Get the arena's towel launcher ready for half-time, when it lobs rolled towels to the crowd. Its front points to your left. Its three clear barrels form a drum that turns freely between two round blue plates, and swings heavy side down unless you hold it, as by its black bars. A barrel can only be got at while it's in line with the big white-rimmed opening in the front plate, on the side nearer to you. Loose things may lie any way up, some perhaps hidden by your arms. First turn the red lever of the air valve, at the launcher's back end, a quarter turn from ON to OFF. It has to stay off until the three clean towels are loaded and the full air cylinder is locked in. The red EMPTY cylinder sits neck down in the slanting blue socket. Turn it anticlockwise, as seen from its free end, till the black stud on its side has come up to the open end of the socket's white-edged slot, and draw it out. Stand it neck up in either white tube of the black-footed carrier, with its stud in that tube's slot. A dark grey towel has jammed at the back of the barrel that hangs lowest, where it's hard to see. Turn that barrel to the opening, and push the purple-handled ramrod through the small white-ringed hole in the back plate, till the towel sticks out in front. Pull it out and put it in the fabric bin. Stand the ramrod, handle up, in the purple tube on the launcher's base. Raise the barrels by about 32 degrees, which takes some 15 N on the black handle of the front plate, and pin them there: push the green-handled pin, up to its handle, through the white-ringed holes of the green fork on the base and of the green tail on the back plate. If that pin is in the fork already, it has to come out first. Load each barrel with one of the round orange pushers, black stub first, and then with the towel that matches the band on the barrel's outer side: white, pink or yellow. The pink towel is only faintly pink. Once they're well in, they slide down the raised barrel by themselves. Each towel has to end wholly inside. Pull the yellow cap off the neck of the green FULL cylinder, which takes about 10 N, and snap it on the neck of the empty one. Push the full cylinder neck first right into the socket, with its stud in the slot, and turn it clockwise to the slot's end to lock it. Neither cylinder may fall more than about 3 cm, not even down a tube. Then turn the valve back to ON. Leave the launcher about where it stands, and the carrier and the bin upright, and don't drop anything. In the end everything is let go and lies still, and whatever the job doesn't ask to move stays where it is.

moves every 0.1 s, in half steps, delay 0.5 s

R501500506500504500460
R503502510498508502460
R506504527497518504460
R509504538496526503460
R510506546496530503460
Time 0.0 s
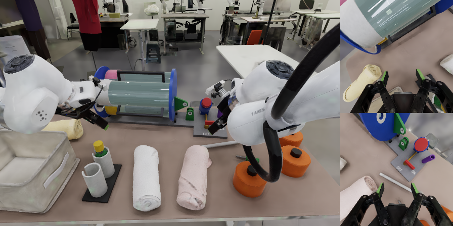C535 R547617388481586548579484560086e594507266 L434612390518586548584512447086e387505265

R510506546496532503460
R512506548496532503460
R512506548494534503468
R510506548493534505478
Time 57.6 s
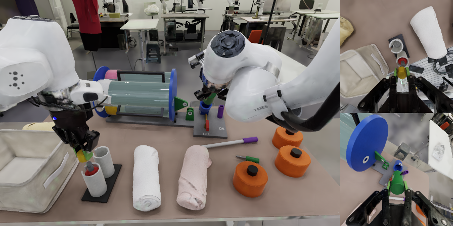C535 R542593408510573568587461529043e589507270 L440601340499600500592500461028e377511241

R493502509
R493496505
R494494501
R494494499
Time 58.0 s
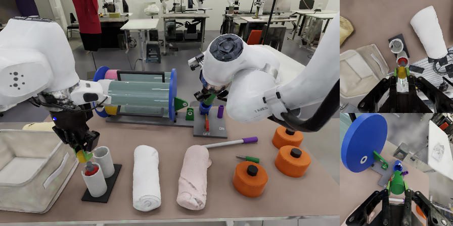C535 R542595410510572568587460529043e589507272 L440601340499600500592501461028e377511241

R494494499
R494494499
R496496499
hold
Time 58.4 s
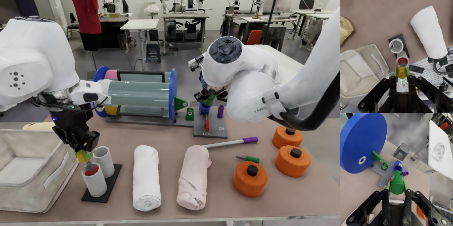C535 R542596411510572568587460529043e588508274 L440601340499600500592501461028e377511241

hold
hold
hold
L504504501
L508506501500500498490
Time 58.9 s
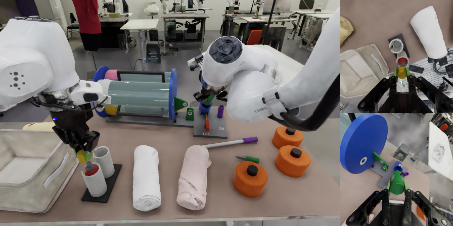C535 R541595411510572569587460529043e588507274 L440601340499600500592500461028e377511241

L510510501
L508510501
L504508501
hold
L500502500
L500504500
L500512500
L500516500
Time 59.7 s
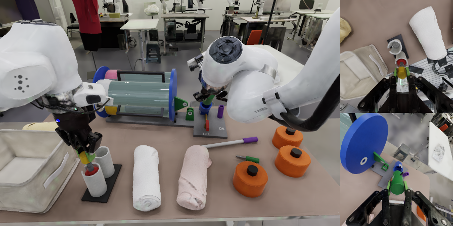C535 R541595411509572569587460530043e588507274 L442603340500600500592500461028e378511242

L502520500
L502518500
L502512500
L500510500
L500514498
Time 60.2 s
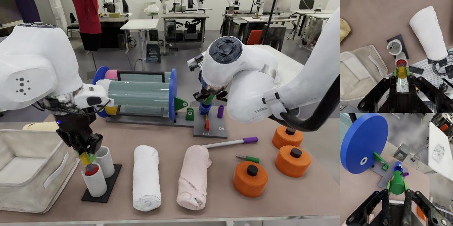C535 R541595411509572569587460530043e588507274 L442604340500600500592500461028e378511243

L500516498
L500518498
L500514500
L500510500
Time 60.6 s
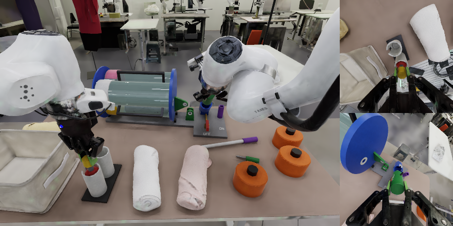C535 R541595411509572569587460530043e588507274 L442607340500600500592500461028e379510244

L500512498
L498512498
L498512498
L498512498
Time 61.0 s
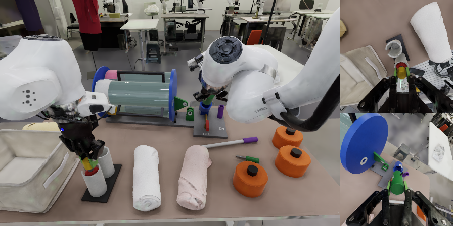C535 R541595411509572569587460530043e588507274 L442609340500600500592500461028e379510244

L498512498
L498512498
L498512498
L498512498
L498512498
L498512498
L498512498
L498512498
L498512498
L498512498
L498512498
L498512498
R502502502 L498512498
R501504504500500498490 L498512498
R503510508503500496490 L498512498
R504514515 L498512498
R502512514504502499490 L498512498
R501506510 L498512498
R499502504 L498512498
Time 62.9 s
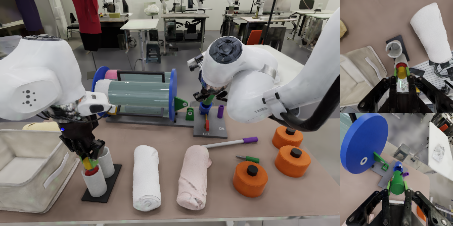C535 R541595411510572569587460530043e588508274 L442609340500600500592500461028e379510244

L498512498
R501504506 L498512498
R501508508 L498512498
R502516516 L498512498
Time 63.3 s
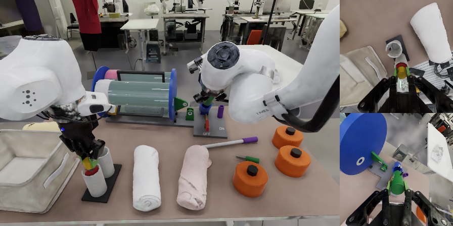C535 R542597413511570570586458528043e588508276 L442609340500600500592500461028e379510244

R503522523500498498490 L498512498
R502526529 L498512498
R502526531 L498512498
R502526531 L498512498
R504526531 L498512498
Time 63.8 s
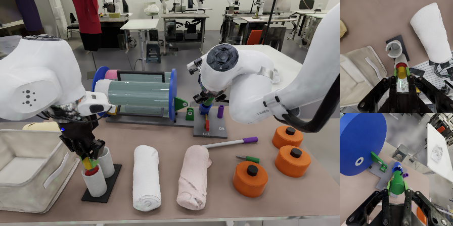C535 R542599414511570571586458528043e588508278 L442609340500600500592500461028e379510244

R504528531 L498512498
R504526531 L498512498
R504526527 L498512498
R505522525 L498512498
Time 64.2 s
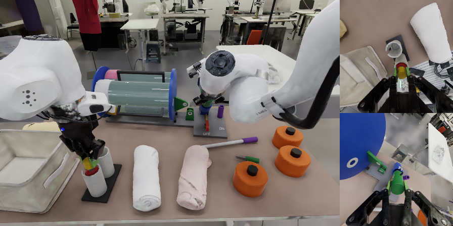C535 R543604419511570571586457529043e588509285 L442609340500600500592500461028e379510244

R502512514 L498512498
R502510512 L498512498
R502510512 L498512498
R501510510 L498512498
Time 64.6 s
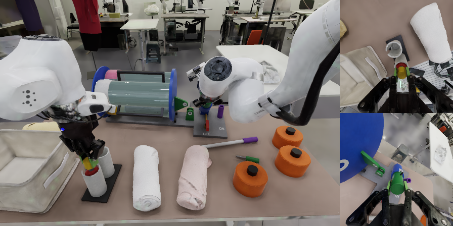C535 R543610425511570571586457529043e587511293 L442609340500600500592500461028e379510244

R501508510 L498512498
R503506510 L498512498
R503508510 L498512498
R502510512 L498512498
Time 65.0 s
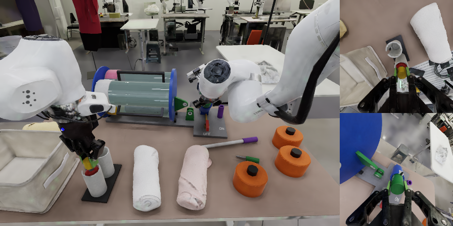C535 R544612428511570571586457529043e587513297 L442609340500600500592500461028e379510244

R501510510 L498512498
R501508508 L498512498
R501504506 L498512498
R501504506 L498512498
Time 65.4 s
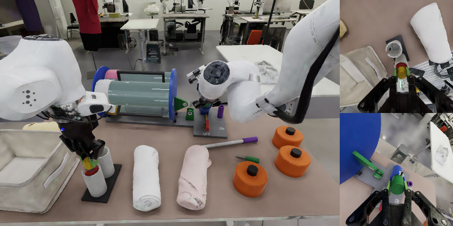C535 R544614430511570571586457529043e587514299 L442609340500600500592500461028e379510244

R501504506 L498512498
R501504504 L498512498
R501504504 L498512498
R501504504 L498512498
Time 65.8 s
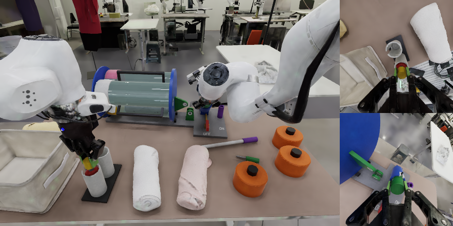C535 R544615431511570571586457529043e587515301 L442609340500600500592500461028e379510244

R501504504 L498512498
R501504504 L498512498
R501504504 L498512498
R501504504 L498512498
R503504504 L498512498
R503504504 L498512498
R503504504 L498512498
R503504504 L498512498
R503506504 L498512498
R503506504 L498512498
R503506504 L498512498
R503506504499504504490 L498512498
R503506504501508508490 L498512498
R503506504503520521490 L498512498
R503506504504530529490 L498512498
R503506504504534533490 L498512498
R503504504505536537490 L498512498
R503504504505536537490 L498512498
R503504504505536537490 L498512498
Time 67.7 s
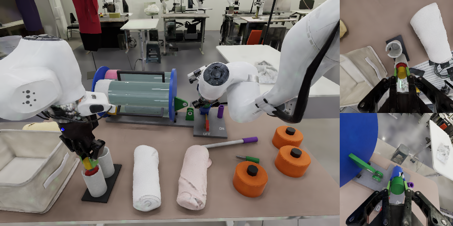C535 R544615431511570571589462523043e587515301 L442609340500600500592500461028e379510244

R501506504505538537490 L498512498
R501506504505538537490 L498512498
R501506504505538537490 L498512498
R501506504505536537490 L498512498
